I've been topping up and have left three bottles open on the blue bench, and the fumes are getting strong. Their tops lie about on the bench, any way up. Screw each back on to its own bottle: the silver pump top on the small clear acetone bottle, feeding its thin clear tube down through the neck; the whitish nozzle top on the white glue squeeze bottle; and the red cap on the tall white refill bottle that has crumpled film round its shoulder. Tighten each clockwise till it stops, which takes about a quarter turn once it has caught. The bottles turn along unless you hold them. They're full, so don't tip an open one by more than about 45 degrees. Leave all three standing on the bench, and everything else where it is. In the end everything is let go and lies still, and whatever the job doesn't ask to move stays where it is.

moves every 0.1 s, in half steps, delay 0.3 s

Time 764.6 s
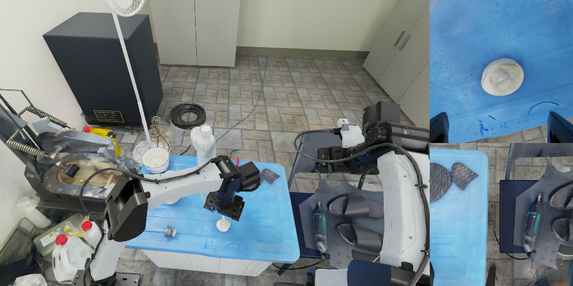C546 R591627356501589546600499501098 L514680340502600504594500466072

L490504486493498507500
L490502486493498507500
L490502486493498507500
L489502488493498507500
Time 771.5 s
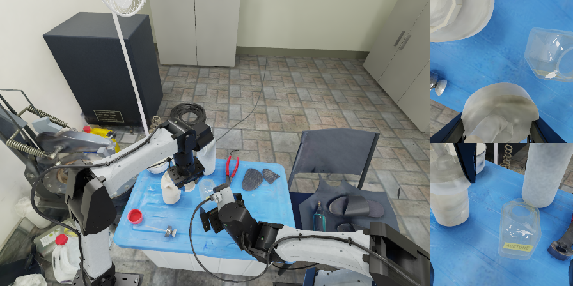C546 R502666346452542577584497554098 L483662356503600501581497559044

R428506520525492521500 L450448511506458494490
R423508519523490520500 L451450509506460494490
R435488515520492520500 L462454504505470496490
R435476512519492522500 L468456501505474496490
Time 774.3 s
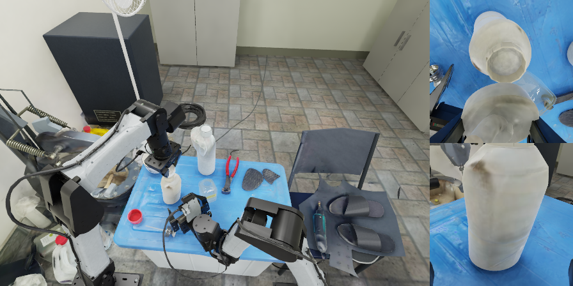C546 R473682353439516577578494563098 L467651363506600506544492590044

L501506503
L501506503
L501504503
L502504501
R494478494 L502504501
R489454488 L502504501
R476412478501502503500 L502504501
R470368473505502508500 L502504501
R468350477507504512500 L502504501
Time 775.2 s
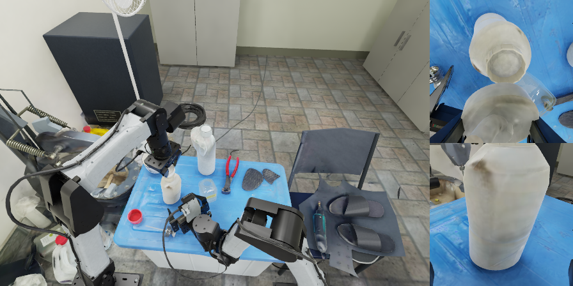C546 R473683353438517577577493563098 L467651363505600506544492590044

R474364481506506509500
R487430498504508505500
R496484514503508502500
R509536530504508501500
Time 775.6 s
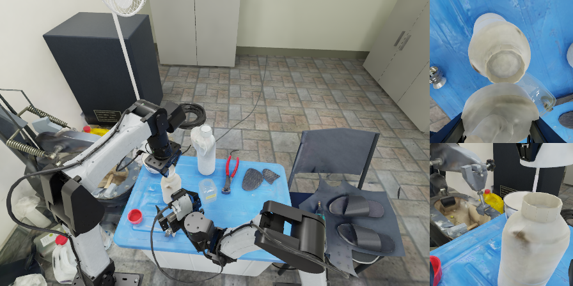C546 R465663347435510575575496566098 L467651363505600506544492590044

R513566539504506501500
R518576543504504505500
R520548535505504508500
R520538532505502510500
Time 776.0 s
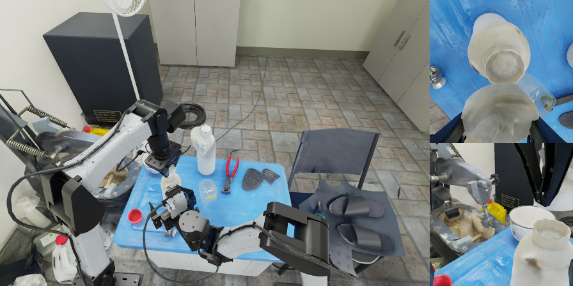C546 R462661347435507576576497565098 L467652363505600506544492590044

R514536530507500512500
R515556539507500512500
R509564551505502508500
R500546555505502508500
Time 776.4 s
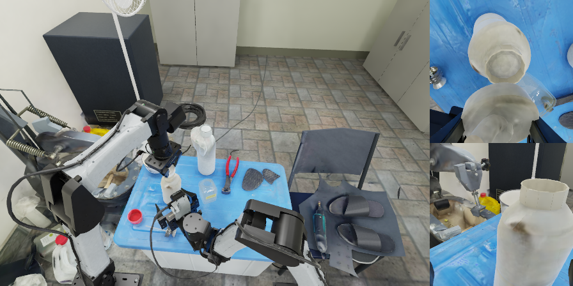C546 R464673352437507577577496563098 L467652363505600506544492590044

R495530544
R489528538
R483510537
R479496539
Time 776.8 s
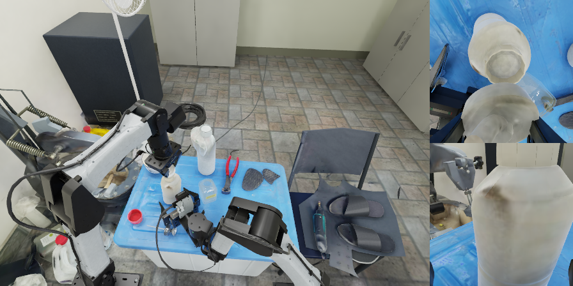C546 R465682359437502578578499563098 L467652363505600506544492590044

R488500533
R493514529
R494520524497500493500
R493518526497500493500
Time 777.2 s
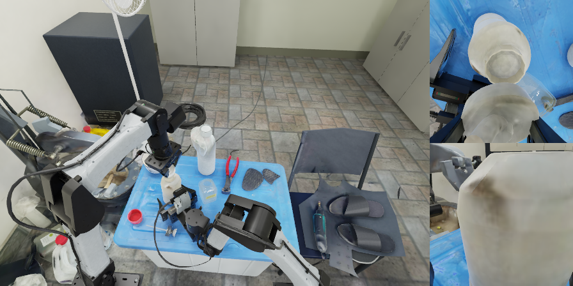C546 R461683364437500578578499563098 L467652363505600506544492590044

R496514524
R499512521
R500512519
R502514516
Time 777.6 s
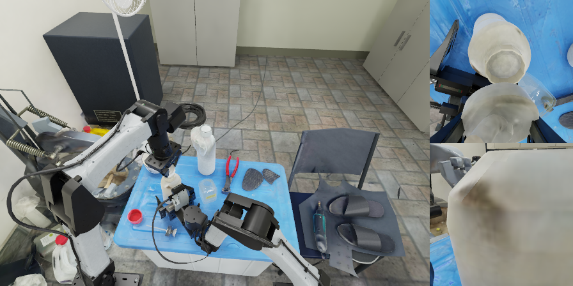C546 R459683366437500577577499563098 L467652363505600506544492590044

R503514514
R504514512
R504512512
R504512512
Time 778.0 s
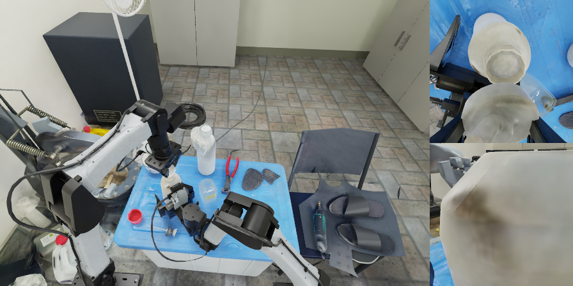C546 R458683367436500577577499564098 L467652363505600506544492590044

R505512510
R505510510498502496460
R505508508499502497460
R501504503500500500460
R499504497500500500460
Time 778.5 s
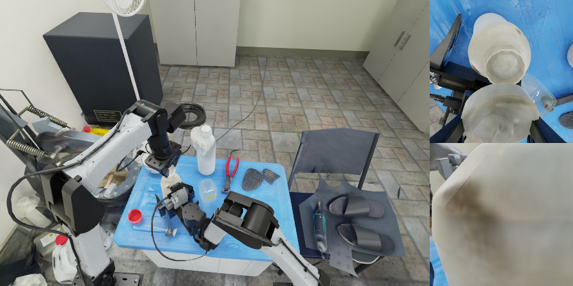C546 R459684368437501577577499563090 L467652363505600506544492590044

R501504498500500500460
R501504498500500500460
R501504498
R501504498
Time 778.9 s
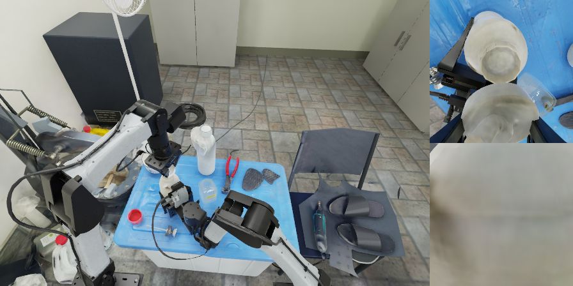C546 R459684369437501577577498563074 L467652363505600506544492590044

R501504498499500497490
hold
R499502497503500495490
R498502496505500492490
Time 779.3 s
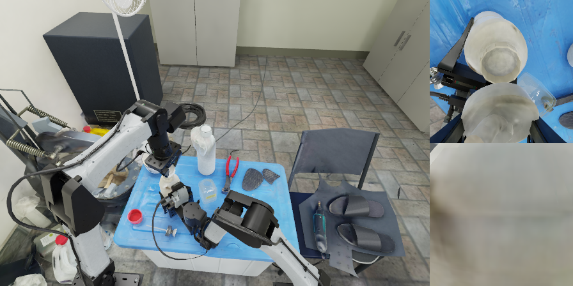C546 R459684369437501577577499563073 L467652363505600506544492590044

R498500496507502490490
R498500499508502488490
R498500499507502490490
R498500499507502490490
R500500500505502492490
R500502500504502493490
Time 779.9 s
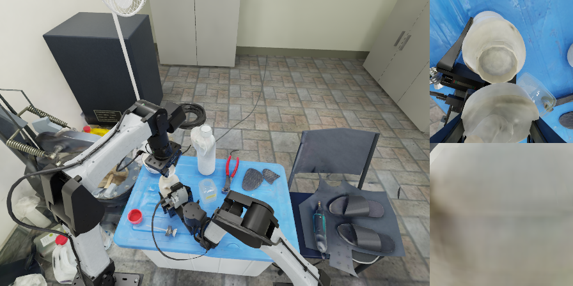C546 R459684369436501577577496564073 L467652363505600506544492590044

R500502500502502494490
hold
hold
R502502501
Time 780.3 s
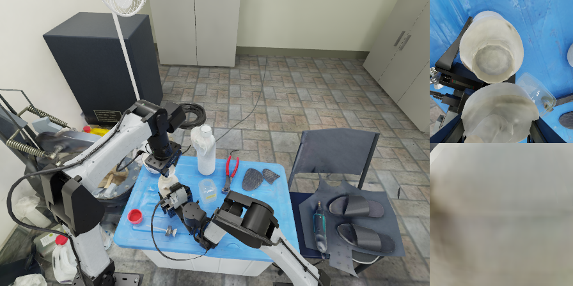C546 R458684368436500577577493564073 L467652363505600506544492590044

R503504502
R503504502
R503504502
R502504501
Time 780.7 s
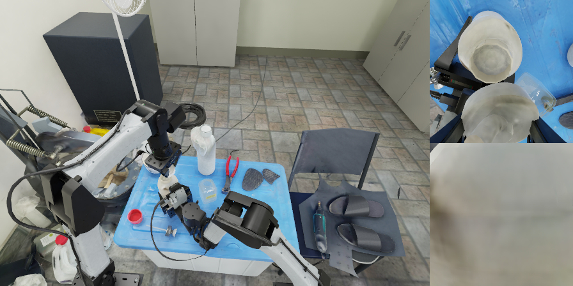C546 R458684368436500577577492563073 L467652363505600506544492590044

R502504501
R502504501
R503504502
L492512502497498501490
L483524504497494501490
L477538506496492502490
L476540511498490499490
L485524512502494497490
L492518512505496496490
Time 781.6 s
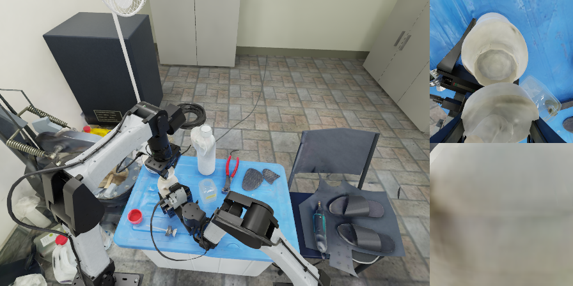C546 R458684368437501577577492563073 L465655363503600503543496590044

L497512508505498496490
L498516499
L499510494
L499508494499500497490
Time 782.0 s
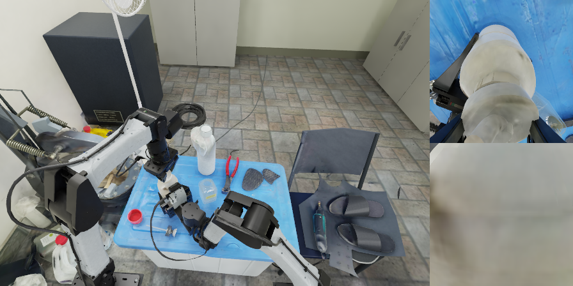C546 R458684368437501577577492563073 L462661365502600502539497592044

L498514492
L498516492494500501490
L497520491492500502490
L496524488489500502490
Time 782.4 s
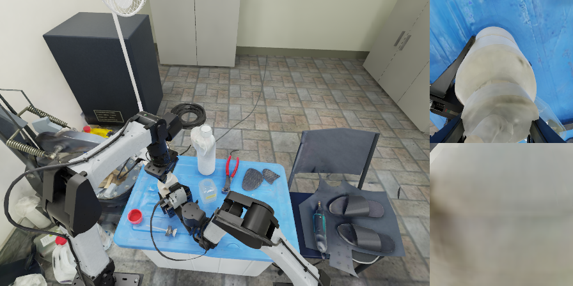C546 R458684368437501578577492563073 L462663365503600504539495592044

L496524488489500502490
L496524488491500503490
L496524488491500503490
L496524488491500503490
L495524490491500503490
L495524490491500503490
L495524490491500503490
L495524490491500503490
L495524490491500503490
L495524490491500503490
L495524490491500503490
L495524490491500503490
L494524491491500503490
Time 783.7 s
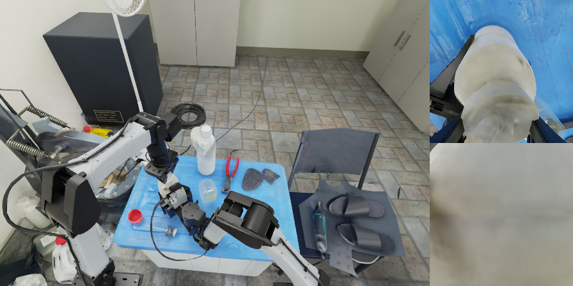C546 R458684368437501578577493563073 L463663365504600504539495592044

L494526491490500505504
L493530488488500507500
L493530488488528507500
L492530490490556508500
L492530490492580509500
L494530491493592507500
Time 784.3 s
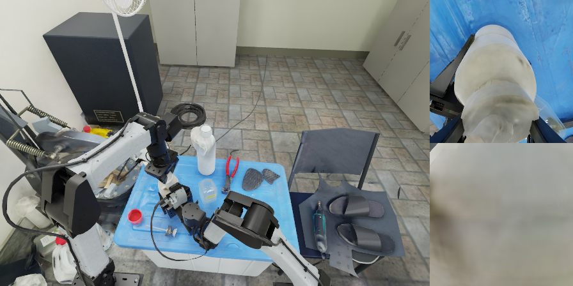C546 R459684368437501578577492563073 L463663365504600504540495591044

L495528492493568507500
L494524494492542505500
L496522495492522505500
L496520495493512503500
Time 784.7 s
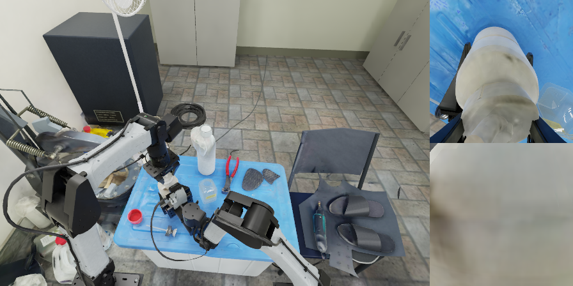C546 R458684368437501577577491563073 L463664364503600503568496573044

L496520495493506503500
L496518495493502503500
L498518496493502503500
L498518496493500503500
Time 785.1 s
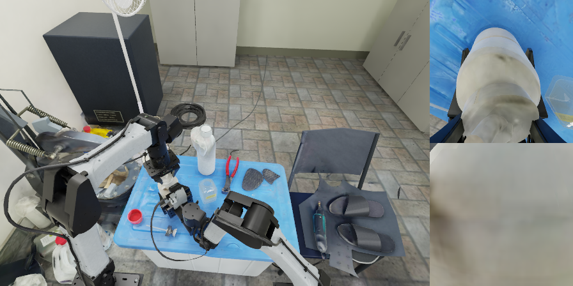C546 R458684368437501577577491563073 L463665364503600502577497563044

L496518495493500503500
L498518496493500503500
L498518496493500503500
L498518496493500503500
L496518495493500503500
L498512499497500501500
L501506503501500498500
L499506502503530499500
L499506502503562502500
L500506500503588502500
L500506500504600505500
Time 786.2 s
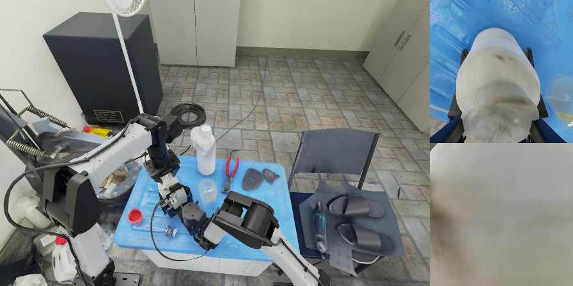C546 R459684368437501577577492563073 L463665364503600503578496562044

L500506500504608505500
L500504500504610505500
L498504499503582502500
L496504499502552501500
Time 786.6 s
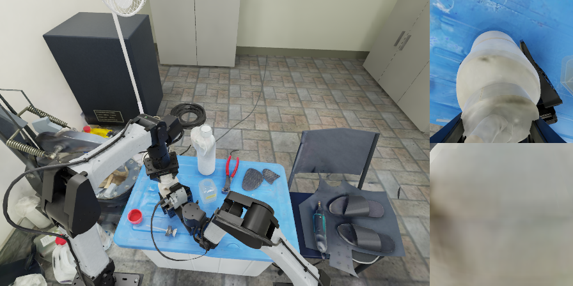C546 R459684368437501578577493563073 L463665364503600503596496528044

L497506498502558501500
L498506499502576501500
L498506499502594501500
L500504500503604502500
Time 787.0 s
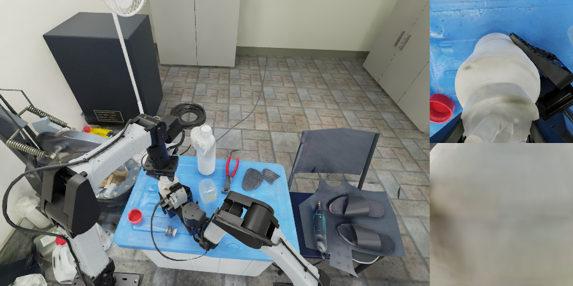C546 R459684368437501578577493563073 L462665363502600504599498489044

L501506498503610502500
L503506499503614502500
L503506499502586501500
L504506498500558500500
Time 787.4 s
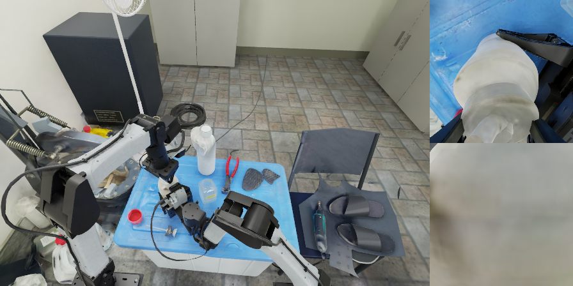C546 R459684368437501578577493563073 L462665363502600504587500450044

L505506496500536500500
R497500498 L505506496499530502500
R497500498 L505506496501528503500
R497502498 L505506496501528503500
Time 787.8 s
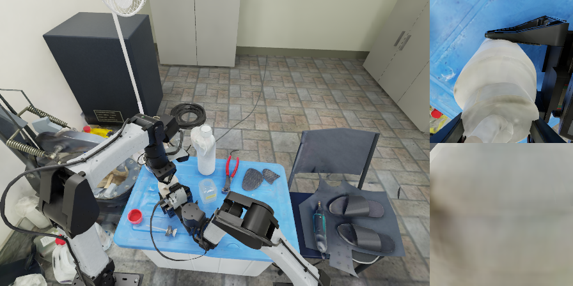C546 R459684368438501578578492562073 L461665363504600504568500427044

R497500498 L505506496499528502500
R497500498 L505506496499528502500
L505506496499528502500
L505506496499528502500
L505506496499528502500
L505506496501528503500
R497500498 L505506496499526502500
L504504498499520502490
L502502497500512500490
L501502498500506500515
L501500498500502500515
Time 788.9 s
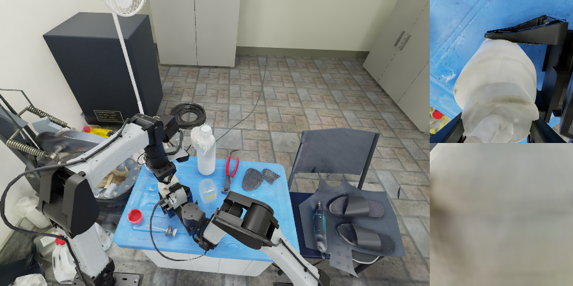C546 R459684368438501579578492562073 L461665363504600504567500426044

L501490498500500500511
R503502499497504505490 L503468502
R508502503495506508490 L502436501508498495509
R508502505495508508490 L502408504512498493509
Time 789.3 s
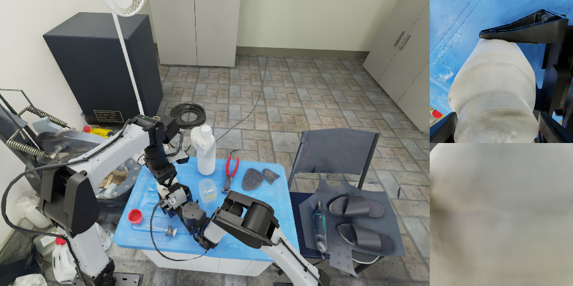C546 R458683368435501576576488564073 L460667362503600502566500425058

R508504505493508507490 L493396496518492490509
R508506505493506507490 L482396484522486488500
R508506505493504507490 L464408464526476489500
R507506504493504507490 L449410457533464486500
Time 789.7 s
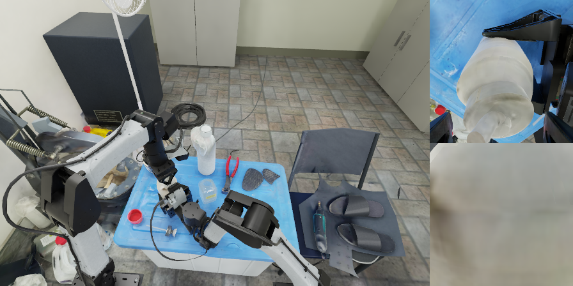C546 R458683368435501576576489564073 L460661363503600504566501425067

R507506504493502507490 L436422449536454485500
R507506504493502507490 L434432455537450483500
R505504503494500506490 L435440460537448483500
R503504502497500505490 L438442467539446485500
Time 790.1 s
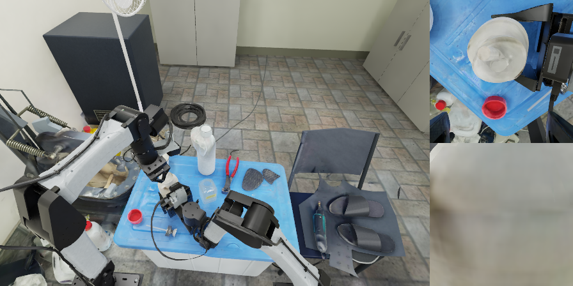C546 R458684369437501577577494563073 L455651357506599512573504432070

R504504501 L437442469539446485500
R503504499 L435442467541444484500
L434442466541444484500
L433442464540446486500
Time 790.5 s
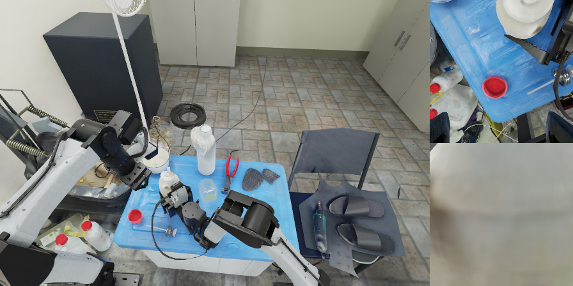C546 R459684369437502578578497563073 L444645348505596526587508452070

R501502498500500500525 L432442465540446486500
R501502498500500500525 L431444463539446485500
R500502500500500500523 L431446460538448486500
R495472504505500510500 L433446456538448486500
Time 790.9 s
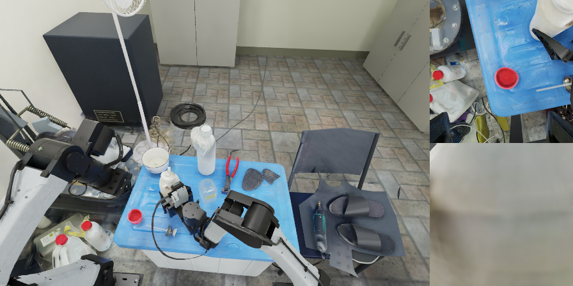C546 R459684369437502578578498563074 L433640342501591541597509478070

R497450498509500515500 L442450460534456488500
R501450491509500515500 L453456462531462489500
R521446468509500515500 L473462475525476490500
R540442450507500514500 L490470486522488493500
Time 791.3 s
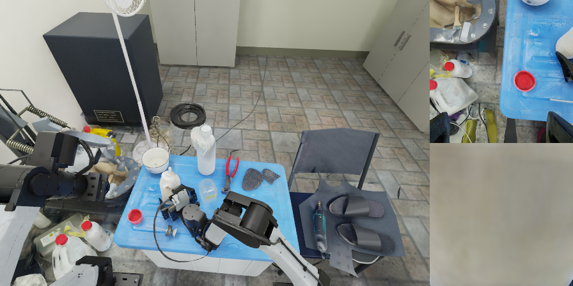C546 R461691368438509578578495563097 L421634335491584553600506507070

R531442456508500513500 L504474498518500495500
R525434450506498509500 L507474500517504496500
R528424446505500508500 L509474501516504498500
R527424455505500508500 L509474501517504499500
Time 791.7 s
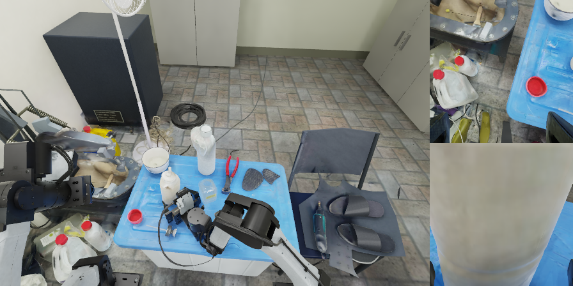C546 R465691364437509577577496564097 L414631331484581556597502524070

R511422464500496500494 L511474502517504499500
R504434472494494491494 L509474501517502499500
R502448471486490477490 L507476504514502500500
R493454467482484469494 L503480507512502500500
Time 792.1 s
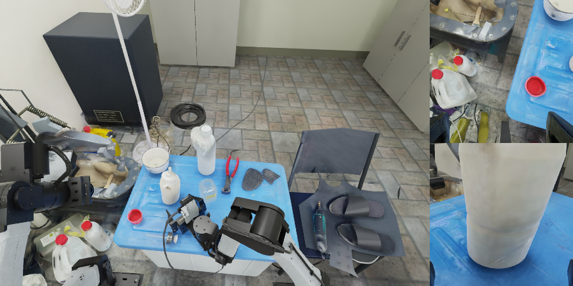C546 R470688355435512575575494566096 L414631330485581557597501524070

R490468467478480464491 L502484508509500501500
R488480466476480460493 L500484507507500500500
R486482467475478458490 L499488504
R487478465475478458494 L497492501
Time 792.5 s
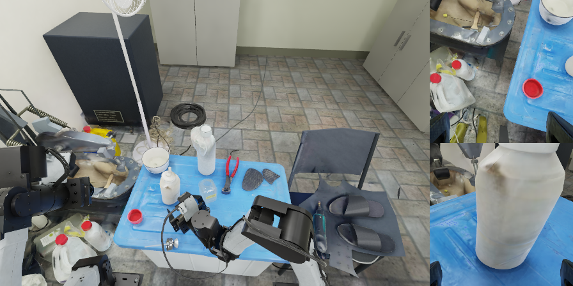C546 R471681352434524571571489570085 L415630330486579560597500523070

R490474465474478455491
R495470463474478455494
R499470461474478455490
R503470459474476455493
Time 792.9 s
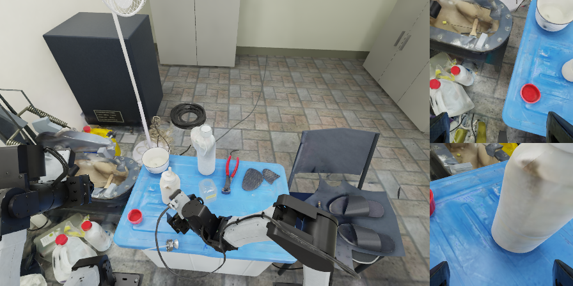C546 R469681348435547560561485578074 L415628331486577563597500522070

R506470458473476454492
R505470456473476454495
R507484457472476451500
R513504454473476447500
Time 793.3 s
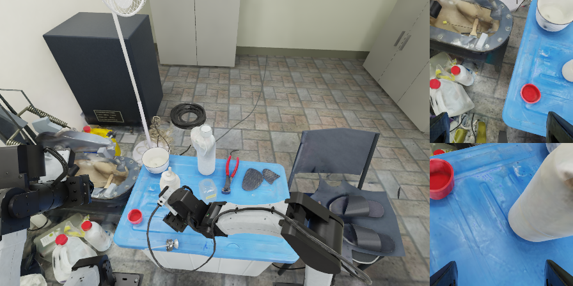C546 R467678344443568546549483586063 L415628331486577563597499523070

R518518450470476443500
R519516448471476445500
R517512449470476447500
R520512451472476451500
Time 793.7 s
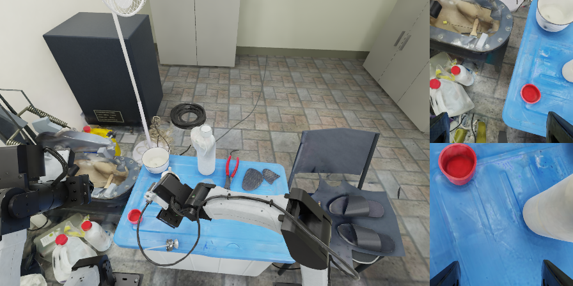C546 R464675340455584531536485592059 L415628331486577563597499523070

R523508458479482463500
R526510460481484466500
R523506465484486470500
R510500470486486474500
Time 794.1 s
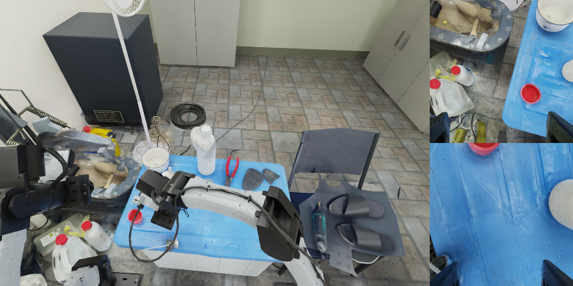C546 R463678336473595516523490597059 L415628331486577563597499523070

R509500472488488478500
R512502470488488478500
R512502470486488477500
R511496476489492483500
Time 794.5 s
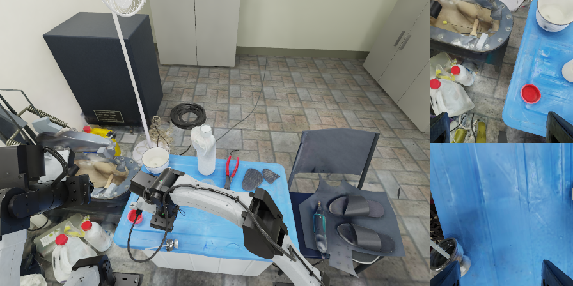C546 R465681333486599508516495599059 L415628331486577563597499523070

R513494480493494488500
R518490480495496492500
R510486485
R506486487
